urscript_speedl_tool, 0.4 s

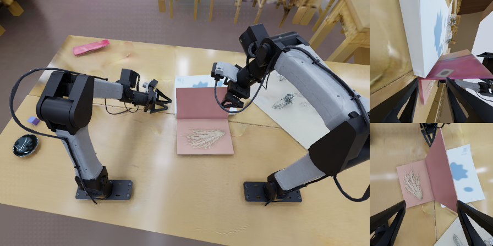R 136 514 377, -43 90 10, 22 0 98, 97. L -86 659 430, 92 38 0, 38 -92 2, 53. Camera 730, -1 89 46, 100 1 0

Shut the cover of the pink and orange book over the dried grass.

speedl(in_tool([-0.014, 0.061, 0.068, 0.00, 0.00, -0.01]), a=5) # right
rq_move(0) # right
speedl(in_tool([0.000, 0.000, 0.000, 0.00, 0.00, 0.00]), a=5) # left
rq_move(115) # left
